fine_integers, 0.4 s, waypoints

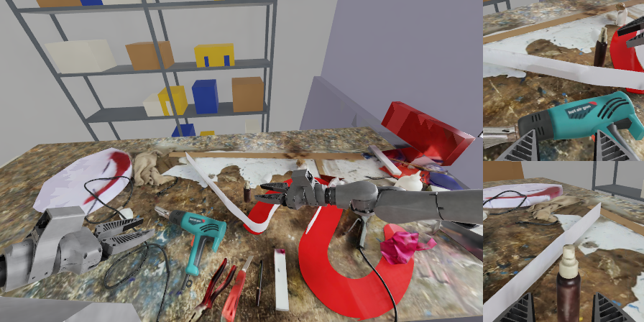R 376 -18 94, 39 84 -37, 91 -42 0, 53. L 162 326 182, 68 -46 -58, -56 -83 0, 50. Base. Camera -103 25 628, 78 5 -62, 4 -100 -3
37582,-1828,9430,-18501,-11794,-12499,5301,16186,32590,18233,24631,-7498,12725,5032,0,0,0

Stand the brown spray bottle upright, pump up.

35509,-6765,15258,-18461,-11845,-12590,7969,16187,32593,18225,24623,-7510,12745,5121,-23,1,-4
